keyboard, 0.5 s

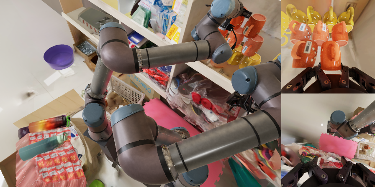R 420 646 339, -1 100 0, -88 0 48, 88. L 495 474 827, 64 42 65, -72 1 70, 65. Camera 1723, 0 82 57, 100 0 0

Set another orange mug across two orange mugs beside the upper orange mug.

L> f2 x41
